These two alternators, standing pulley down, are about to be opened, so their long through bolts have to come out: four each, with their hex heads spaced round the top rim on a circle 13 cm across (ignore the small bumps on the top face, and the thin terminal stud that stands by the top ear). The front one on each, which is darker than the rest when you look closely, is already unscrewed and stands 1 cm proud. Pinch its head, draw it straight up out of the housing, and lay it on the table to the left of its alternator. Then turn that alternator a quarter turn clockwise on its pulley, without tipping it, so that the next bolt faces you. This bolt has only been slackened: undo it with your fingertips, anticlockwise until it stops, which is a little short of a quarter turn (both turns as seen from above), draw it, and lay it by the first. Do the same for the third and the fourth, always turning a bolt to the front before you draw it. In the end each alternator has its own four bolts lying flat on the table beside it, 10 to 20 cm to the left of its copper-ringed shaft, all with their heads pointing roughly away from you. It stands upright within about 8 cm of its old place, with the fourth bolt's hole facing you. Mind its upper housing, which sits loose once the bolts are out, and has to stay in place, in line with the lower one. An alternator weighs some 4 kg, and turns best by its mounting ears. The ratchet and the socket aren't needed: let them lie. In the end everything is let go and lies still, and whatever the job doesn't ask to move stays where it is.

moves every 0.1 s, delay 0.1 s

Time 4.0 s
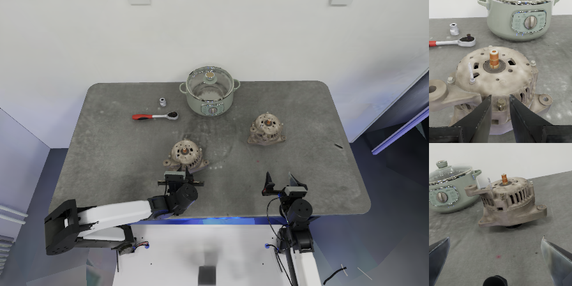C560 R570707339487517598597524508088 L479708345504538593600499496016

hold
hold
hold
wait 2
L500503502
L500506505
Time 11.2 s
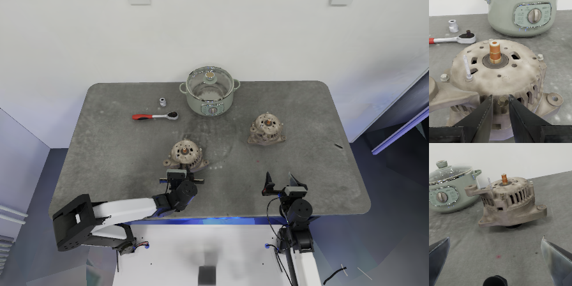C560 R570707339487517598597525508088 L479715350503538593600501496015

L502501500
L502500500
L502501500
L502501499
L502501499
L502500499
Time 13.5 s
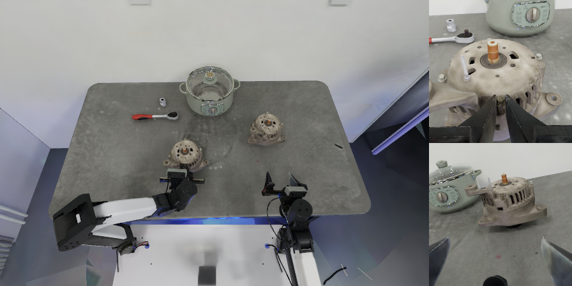C560 R570707339487517598597525508088 L479714350504538592600501495009

L501489500
L500488500
L500487500
L500485500
L501482500
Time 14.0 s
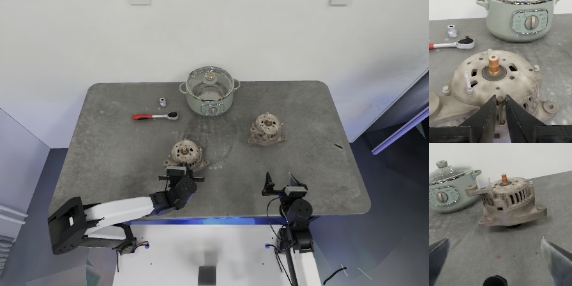C560 R570707339487517598597525508088 L479708350504538592600501495009

L501480499
L500480499
L499481499
L499488500
L500495500
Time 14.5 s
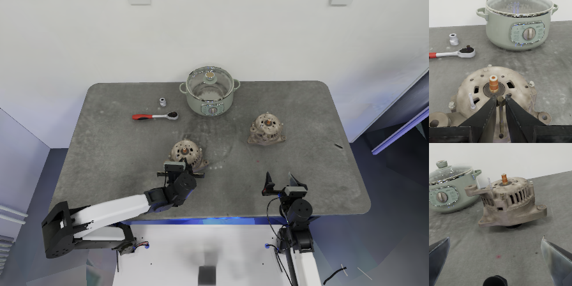C560 R570707339487517598597525508088 L480699350505538592600500495009

L500499500
hold
hold
hold
hold
hold
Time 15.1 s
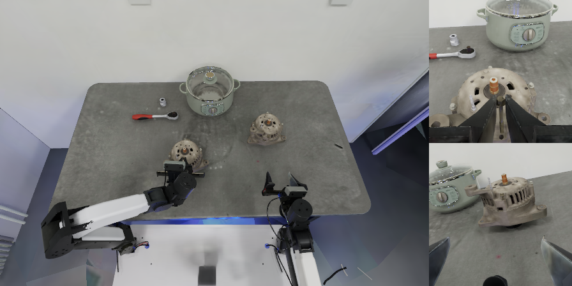C560 R570707339487517598597525508088 L480699350504538592600500495009

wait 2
L497490496497501500492
L495480493494501499492
L482471501488502498492
L470470511483503498492
L465481516483503499492
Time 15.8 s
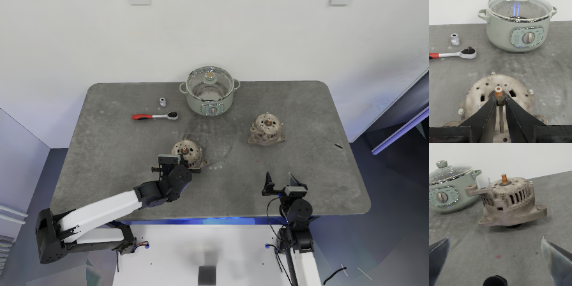C560 R570707339487517598597525508088 L473687352506548588600495496009

L469495515485504500492
L471503515486505501492
L471507515487505500492
L472513514487505499492
L473518513487505499492
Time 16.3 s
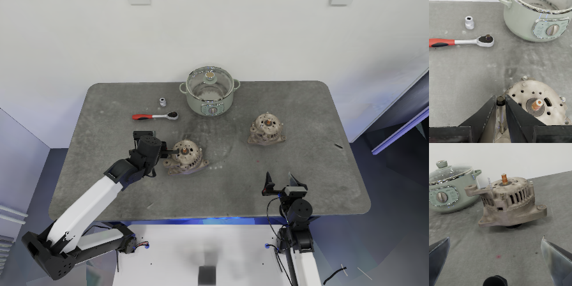C560 R570707339487517598597525508088 L456687360508565575600492496009

L476522511489505499492
L478526508490505499492
L479529507490505499492
L488518504494504499492
L491520502494503499492
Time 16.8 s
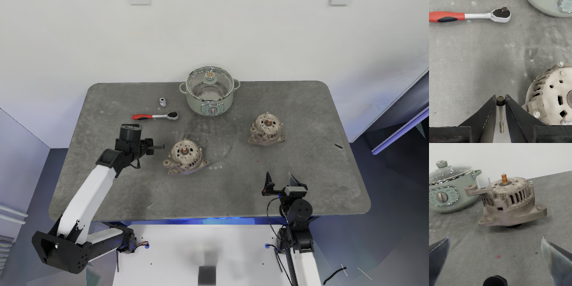C560 R570707339487517598597525508088 L444698365511577563599490495009

L488527502494503498492
L484535503492503499492
L492521503495503499492
L495520503496503499492
L492527504495503498492
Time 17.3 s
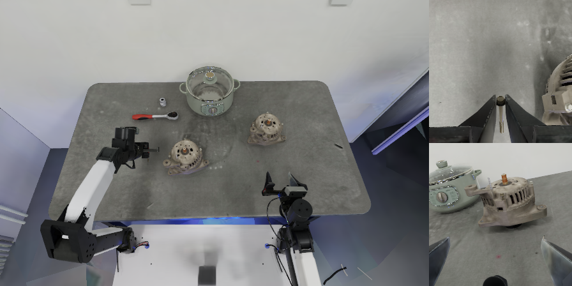C560 R570707339487517598597525508088 L439709365512583555599489494009

L489536503493503499492
L495523502496503499492
L498521505496503499492
L497528508495502499492
L496537507492502499492
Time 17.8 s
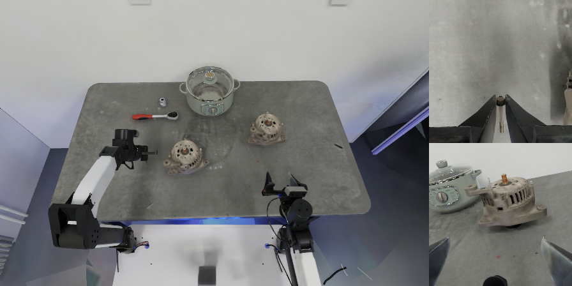C560 R570707339487517598597525508088 L435724366513589544599488495009

L498522505496502499492
L501519510497502499492
L504521515496502499492
L504522514495502499492
L504517512
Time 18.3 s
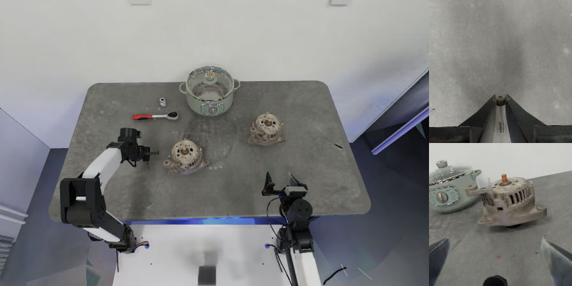C560 R570707339487517598597525508088 L434736371513593535599488496009

L505513511
L505512509
L504513505
L503514502
L503514501
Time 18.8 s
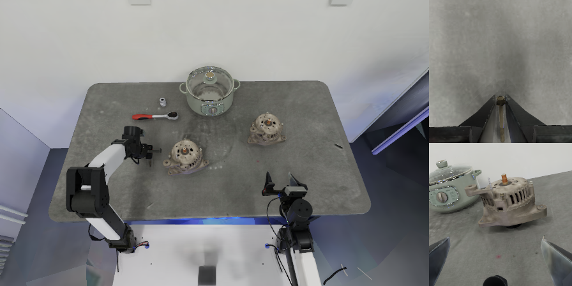C560 R570707339487517598597525508088 L435740375514592537599487495009

L503513500
L503512498
L503512497
L503514497
L503512496
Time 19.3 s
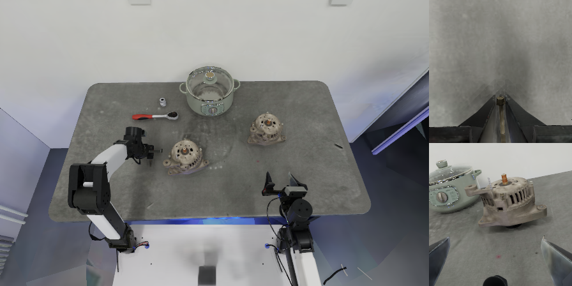C560 R570707339487517598597525508088 L435742377514592538599488494009

L502509495
L502507495498501499514
L502507495498501499505
L502506495
L502503498
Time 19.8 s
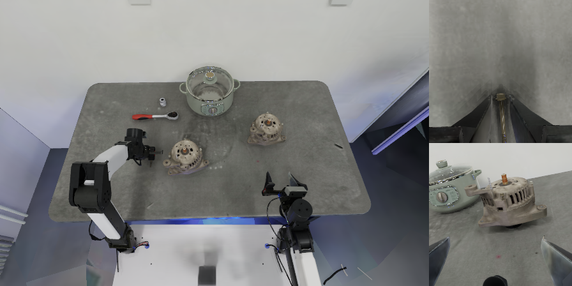C560 R570707339487517598597525508088 L435744376514592536599488494014

L502502498
L502502499
L502502499
L502502499
L502502499
L502502499
L502501499
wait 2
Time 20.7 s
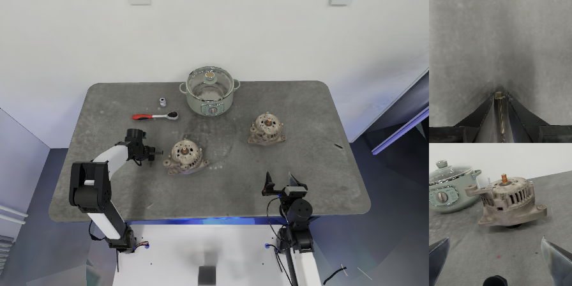C560 R570707339487517598597525508088 L436745375514592536599487494013

hold
L501494498
L500487497
L504469497502495500500
L508455498504491500500
L520450505505487501500
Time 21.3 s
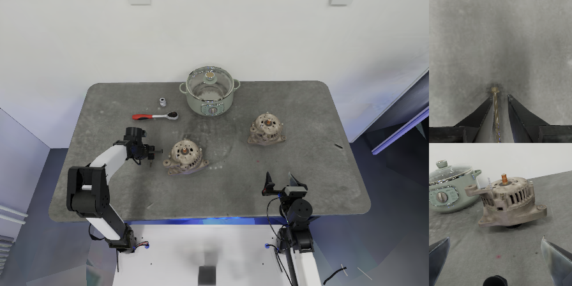C560 R570707339487517598597525508088 L438734375513591540599487497013

L528455511505485502500
L536462514505485503500
L538466516505484503500
L535475514504485504495
L531482510503487504495
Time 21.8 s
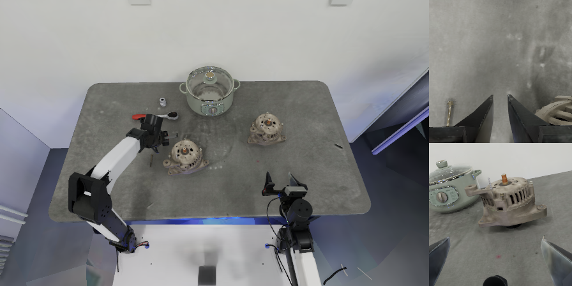C560 R570707339487517598597525508088 L457716382503587550598489514011

L527486508503488504500
L515491505502491503500
L517493504503491503500
L524493505503490504500
L533491506504489504500
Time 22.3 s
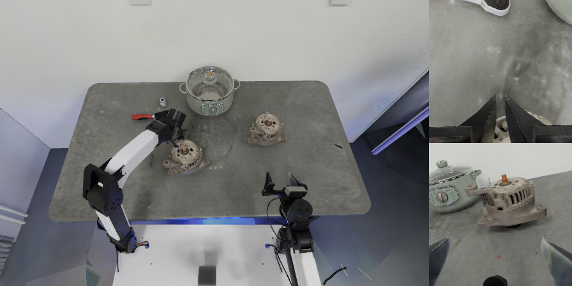C560 R570707339487517598597525508088 L470711386493584553596492527008

L518494503503492504500
L516498500503491504492
L524498499504489505492
L533500498505488506500
L519501497503492505500
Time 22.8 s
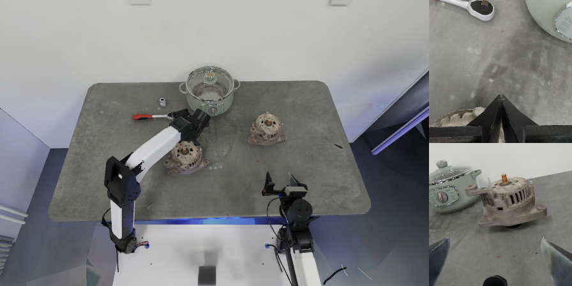C560 R570707339487517598597525508088 L485710386482581557592494538000

L515504495504490505500
L520505494505488506500
L529510490506487507500
L517508491503491505500
L509512489504490506500
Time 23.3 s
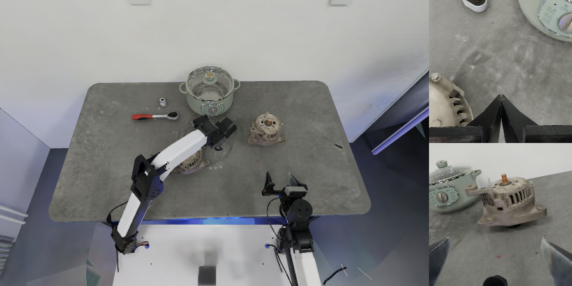C560 R570707339487517598597525508088 L498714383470576558587497549000

L510516487506488507500
L515524483506487509500
L508529481506488509500
L495527486506488509500
L491523491506489507500
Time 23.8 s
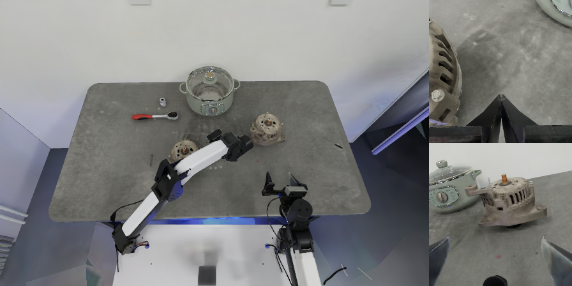C560 R570707339487517598597525508088 L504725376454569556577499564000

L492518493506491506500
L495509495504495505500
L492506498503496505500
L489506501503497505500
L488508502502497505500
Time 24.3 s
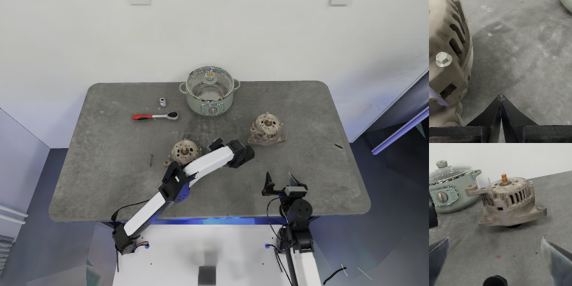C560 R570707339487517598597525508088 L502731374446564555571499570000

L490507502502498504500
L491505502502498504500
L492505502502498504500
L492504502502498504500
L491505501502498505500
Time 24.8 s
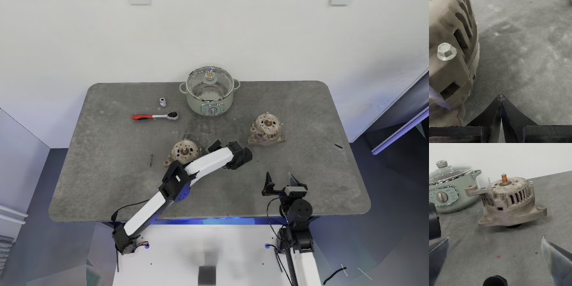C560 R570707339487517598597525508088 L500735374443562554568499573000

L492502501501499505500
L494500501501500504500
L495499501500500504500
L495498501501500503500
L495498501500500503500
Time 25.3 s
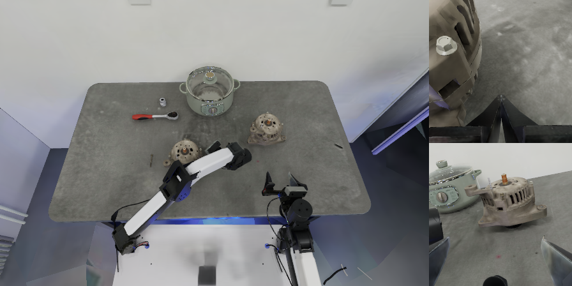C560 R570707339487517598597525508088 L499736374442561554568500574000

L495498501500500503500
L496497501
L496498500500501503500
L496498500500501503500
L496498501
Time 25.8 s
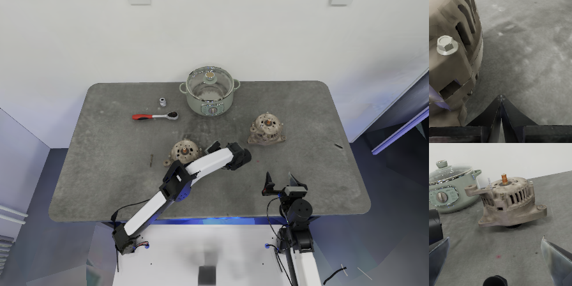C560 R570707339487517598597525508088 L499736374441561554567500574000

L497497501
L497497501
L496497501501500503500
L496496497501500503500
L495496493500500503500
L496495486500502503500
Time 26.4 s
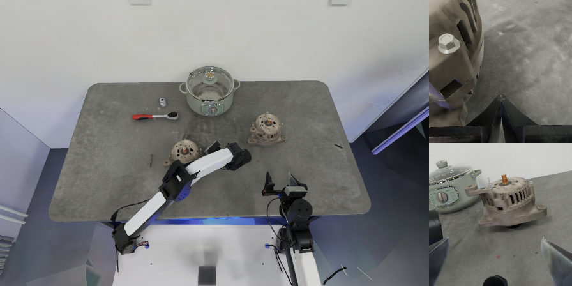C560 R570707339487517598597525508088 L498736373441560554567500574000

L497495482500503503500
L498496478500505503500
L495497477499506504500
L492498474498507504500
L491499472498508504500
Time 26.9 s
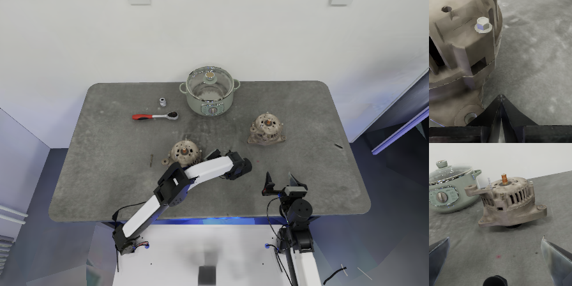C560 R570707339487517598597525508088 L499735364447560560573496569000

L488499471498512505500
L486499470498515504500
L483499472498516504500
L482499475499516504500
L479499478500516504500
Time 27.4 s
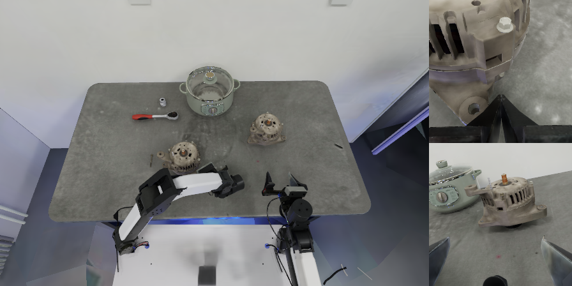C560 R570707339487517598597525508088 L494735350460560569586497551000

L477499480500516504500
L474499483499516504500
L472500486500516504500
L469500489500516505500
L468500492500517505500
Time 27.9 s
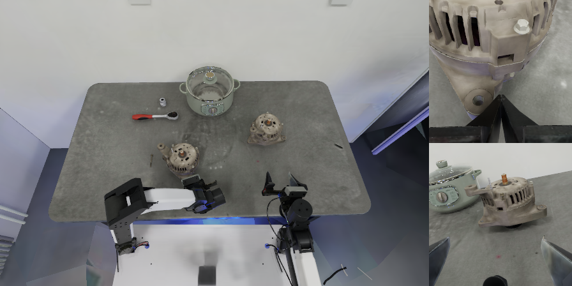C560 R570707339487517598597525508088 L484734342480559578596496528000

L467500496500517505500
L466500499500517505500
L466500503501516505500
L466500506502515506500
L471499509502513506500
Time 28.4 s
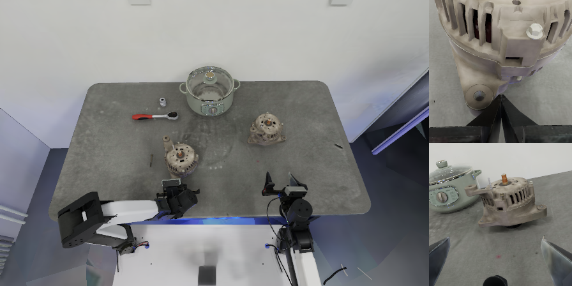C560 R570707339487517598597525508088 L470735340503560580600495500000

L475497510502511505500
L480497509503508505500
L483496509504505505500
L498495502503501504500
L511494496503498503500
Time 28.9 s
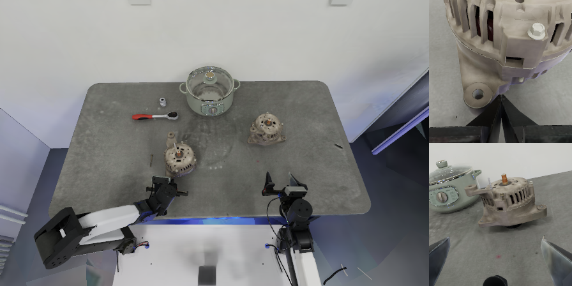C560 R570707339487517598597525508088 L465735342514561578599498484000

L513483485506503501500
L509473475508510498500
L501464482510514498514
L497461491510516499512
L497461505510519499512
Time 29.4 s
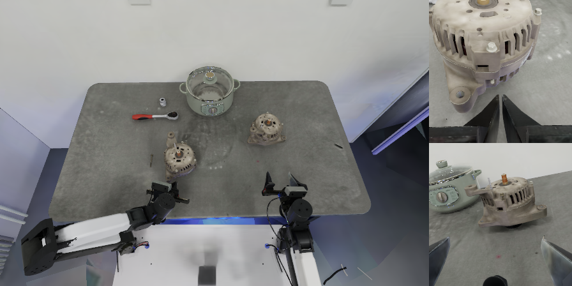C560 R570707339487517598597525508088 L470721335529549582595496468011

L497464513510520500500
L500477512508516500500
L504486508506511500500
L504493507504507500500
L502494507504505499500
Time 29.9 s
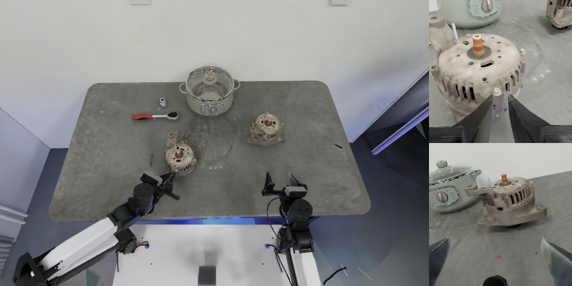C560 R570707339487517598597525508088 L469712340545541579587499451014

L502493507504505498500
L501494506503504499500
L501495503502503500500
L501496501
L500496501
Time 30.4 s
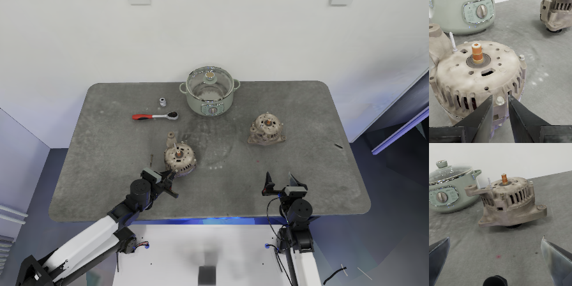C560 R570707339487517598597525508088 L469711342549539578584500446014

L500497501
L500497501
L500496501
L500496501
L500496501
L500496501
L500496501
L500496501
L500497501
L500498501
hold
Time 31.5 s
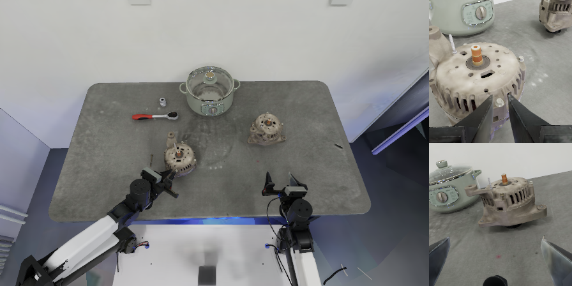C560 R570707339487517598597525508088 L469711342550538578584500446014

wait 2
L500502502
L501505504
L502509505
L503510504500501499500
L503508504
L503506503
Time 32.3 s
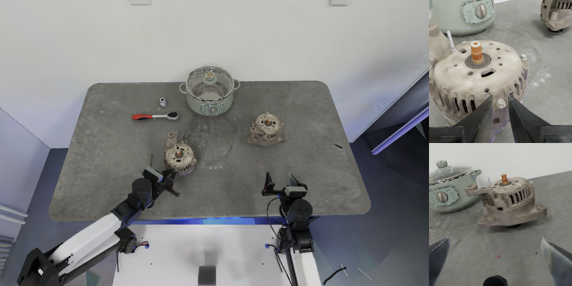C560 R570707339487517598597525508088 L470714344550538578584500446014

L502506503
L502507502500501500500
L502506502
L502506502
L501504501
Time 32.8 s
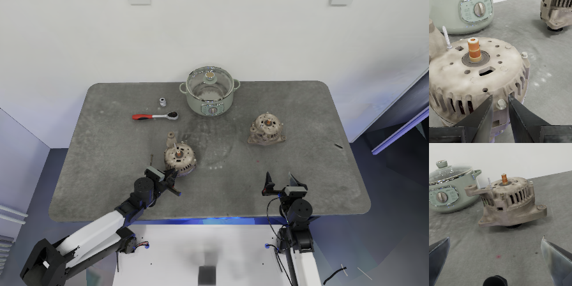C560 R570707339487517598597525508088 L471716345551537578584500445014

L499504500
L498504499
L499504499
L499504499
L498505499
L498504499
L498504499
L498504499
L499504499
L499504499
L499504500
L499504499
L498504500
L498504500
L498504500
L498504500
L498504500
